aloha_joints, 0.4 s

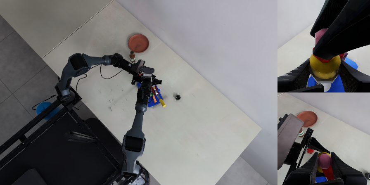R joints 36 112 -89 1 27 0, 437 19 197, 58 42 -70, 59 -81 1, 27. L joints -14 123 -70 80 -49 -48, 436 20 132, 35 -86 -38, -93 -38 -1, 56. Camera 105 -255 1337, 18 20 -96, 73 -68 0
[-0.245, 2.143, -1.230, 1.397, -0.862, -0.842, 0.56, 0.636, 1.953, -1.553, 0.015, 0.476, -0.008, 0.27]

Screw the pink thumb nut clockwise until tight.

[-0.245, 2.143, -1.230, 1.397, -0.862, -0.842, 0.15, 0.636, 1.958, -1.561, 0.011, 0.489, -0.005, 0.42]
